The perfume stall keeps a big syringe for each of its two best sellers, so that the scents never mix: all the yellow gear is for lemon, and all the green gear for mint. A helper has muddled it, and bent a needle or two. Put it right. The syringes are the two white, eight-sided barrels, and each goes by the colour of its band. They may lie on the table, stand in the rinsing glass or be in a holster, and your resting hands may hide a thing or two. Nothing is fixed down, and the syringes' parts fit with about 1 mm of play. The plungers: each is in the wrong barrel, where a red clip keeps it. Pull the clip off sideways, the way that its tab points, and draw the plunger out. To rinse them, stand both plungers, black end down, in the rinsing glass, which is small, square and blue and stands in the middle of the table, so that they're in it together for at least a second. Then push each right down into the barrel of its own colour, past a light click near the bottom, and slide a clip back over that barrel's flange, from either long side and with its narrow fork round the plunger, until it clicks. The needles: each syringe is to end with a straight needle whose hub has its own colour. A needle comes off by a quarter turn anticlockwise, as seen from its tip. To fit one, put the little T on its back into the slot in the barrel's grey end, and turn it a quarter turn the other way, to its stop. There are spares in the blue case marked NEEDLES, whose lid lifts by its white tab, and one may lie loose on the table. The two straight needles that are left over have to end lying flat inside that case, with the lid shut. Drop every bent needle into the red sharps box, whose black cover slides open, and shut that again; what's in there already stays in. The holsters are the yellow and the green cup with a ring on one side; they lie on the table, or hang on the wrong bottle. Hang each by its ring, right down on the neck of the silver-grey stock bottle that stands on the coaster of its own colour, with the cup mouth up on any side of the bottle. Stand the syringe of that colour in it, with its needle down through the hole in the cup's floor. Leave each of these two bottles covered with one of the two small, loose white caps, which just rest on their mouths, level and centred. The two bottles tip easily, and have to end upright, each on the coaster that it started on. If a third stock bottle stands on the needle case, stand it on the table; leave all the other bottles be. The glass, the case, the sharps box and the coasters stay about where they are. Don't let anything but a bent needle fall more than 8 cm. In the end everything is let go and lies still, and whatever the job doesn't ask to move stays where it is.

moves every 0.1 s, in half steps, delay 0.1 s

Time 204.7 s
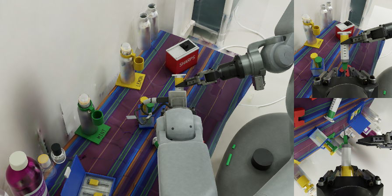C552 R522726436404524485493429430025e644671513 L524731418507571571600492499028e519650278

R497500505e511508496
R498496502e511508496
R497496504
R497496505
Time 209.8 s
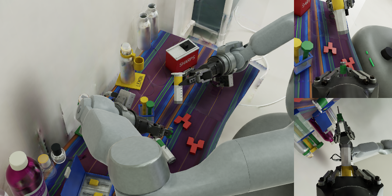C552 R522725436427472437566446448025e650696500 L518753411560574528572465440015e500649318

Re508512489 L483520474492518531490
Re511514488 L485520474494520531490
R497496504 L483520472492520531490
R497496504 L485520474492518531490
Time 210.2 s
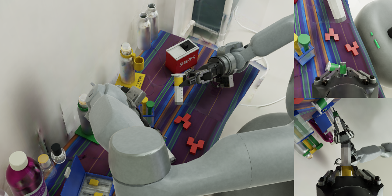C552 R522725436428472437566446448025e651697499 L513757406544588517570478432015e499644319

L483518474494518531490e500486498
L485520473492520531490e500490498
L485518474492518531490
L484518476494520531490
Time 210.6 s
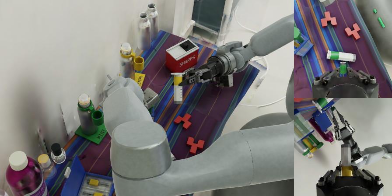C552 R522725436428472437566446448025e651697498 L507762400524597507565490425015e499640319

Re508510489 L487522475492518529490
Re508512489 L490526478493516525490
L497516487497510516490
L502516490498506508490
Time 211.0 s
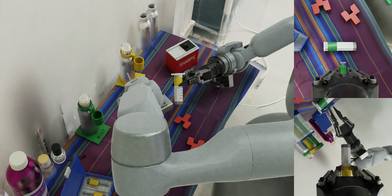C552 R522725436427472437566446448025e652698497 L504766396504600501557499418015e499638322

L497520495499504506490
L499524494497504504490
L499520494497502504490
L497512495
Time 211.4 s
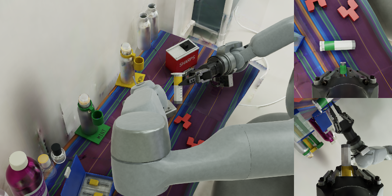C552 R522725436427472437566446448025e652699497 L503770395501600500555500416015e499639323

L500510498
Re506508491 L500510500e500494512
Re506510491 L500512498e499494514
L498510498
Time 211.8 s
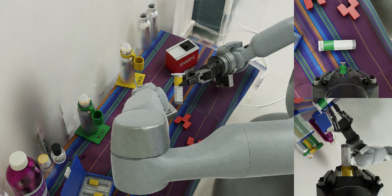C552 R522725436428472437566446448025e653699496 L503772395500600500555500416015e499639325

L498512500
L502508500
L502506498
L502504498
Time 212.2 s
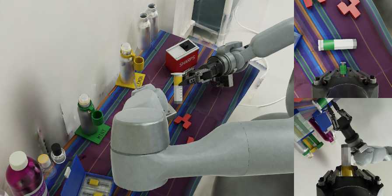C552 R522725436428472437566446448025e653700496 L503773395500600500555500416015e499639326

L502504498
L502504498
L502504498
L502504498
L502504498
L502504498
L502504498
L502504498
L502504498
L502504498
L502504498
R502496502501502504490 L502504498500500500514
R501494504503506507490 L502504498500500500513
R500488512507510514490 L502496498500500500511
R501482515511514518490 L500486500
R500476520512516523490e519520477 L498468498500502502500
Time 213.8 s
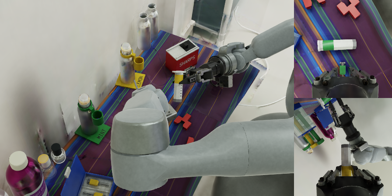C552 R523723438427469440567453443025e654700495 L503773395500600500555500416027e499639326

R502476521511518525490e523528468 L497456495
R499470526511520527490 L484456487499510504500
R499472526513520527490 L474462478498518508500
R499474524513520525490e516532460 L462476466498526512500e507460485
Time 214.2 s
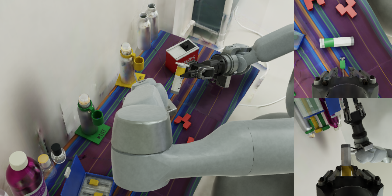C552 R523718441426461446566471431025e658705490 L500765393497600500550501414027e499633323

R499478524511520525490e521548439 L455490458497530514500
R496474528508518522490 L450498453495532515500
R495474525508516520490 L452498454495532515500
R499486516506510511490e511540437 L452496456497532514500
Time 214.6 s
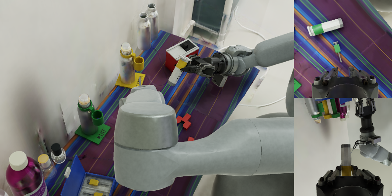C552 R524714445427454450561488422025e661711481 L491763386486599499530504405027e501627320

R498492510499506504490e506532448 L450496455497532514500e510490459
R496494509 L450496455497532516500e510494459
R497494504 L455498458497530514500
Re499520463 L475498472498518508500
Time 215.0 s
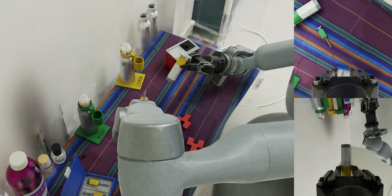C552 R524713446427452452559490420025e662717472 L480763377476597502506504400027e503624314

Re499526453 L478498477497516505500
R499494506 L476498479498518508500
R499494506 L472498476498516508500
Re495518462 L480498480499512506500
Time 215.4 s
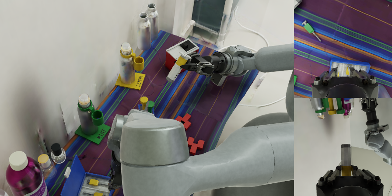C552 R524713446426452452559490420025e662720466 L474763372471596504493502400027e504623310

Re494524450 L482498486499510506500
R497494505 L486498487499508504500
R497494505 L492498490500508502500e506504483
Re492514470 L491498492499506504500e503504484
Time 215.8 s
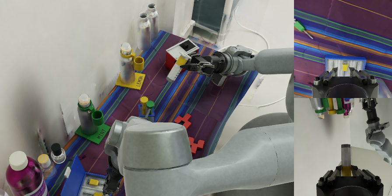C552 R524713446427452452559490420025e662723460 L471763369468595506485501401027e505622308

Re491518462 L491498494499504504500
R499496506 L493500493500506502500
R499496504 L491500492500506502500
Re493510476 L491498492
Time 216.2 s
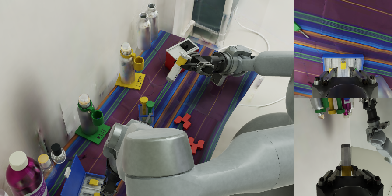C552 R524713446427452452559490420025e661725455 L469763368467594507481500402027e506622306

Re493510476 L495496497
R499496504 L498498500
hold
hold
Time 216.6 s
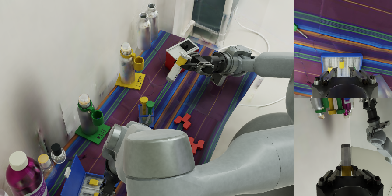C552 R524713446427452452559490420025e661726453 L469762367466594507480500402027e506622306

hold
L498504502
L495510503500502502500
L493520505
L491526506498502502500
L489530506
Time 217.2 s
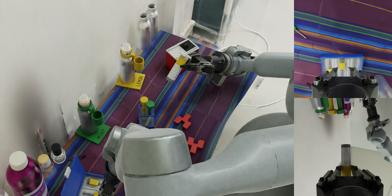C552 R524713446427452452559490420025e661726453 L468765368466594507480500402027e505624308

L486528507
L487524502
L489516502
L493508503500500500472
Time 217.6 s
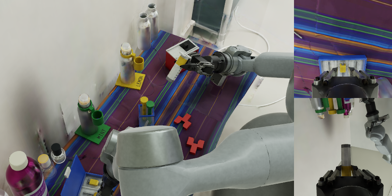C552 R524713446427452452559490420025e661726453 L466771368466594506479499402027e503627311

L497502504500500500472
L500500502500500500483
L502500500500500500485
L500500500500500500485
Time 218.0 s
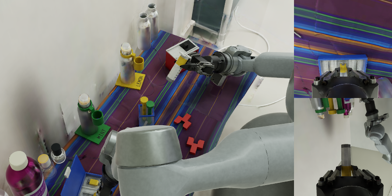C552 R524713446427452452559490420025e661726453 L466771369466594506479499402015e503627312

L500500500500500500485
L500488500
L500478500
L505460507500498498490
L512448511501496496490e514480472
L522438533502488490490e512480480
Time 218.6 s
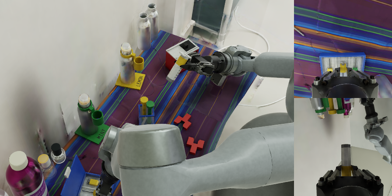C552 R524713446427452452559490420025e661726453 L466766369466594505480499402015e504625310

L535438548504482482490
L541436570504480478490
L545438572503476476490
L539448571504478478490
